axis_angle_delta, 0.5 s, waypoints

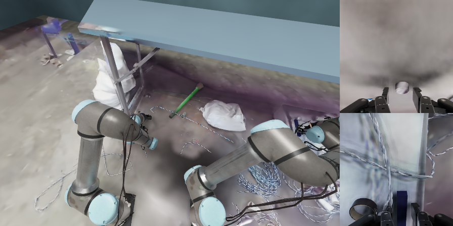R 475 -914 172, 39 -13 -91, 33 95 1, 33. L 673 173 22, 71 -7 -70, 10 100 0, 42. Camera -49 -37 979, 62 0 -78, 3 -100 2

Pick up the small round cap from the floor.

right position: -0.4 0.4 2.8; rotation: -0.22 -0.77 0.59 0.3; gripper: 3.3
left position: 0.0 0.0 0.0; gripper: 0.2
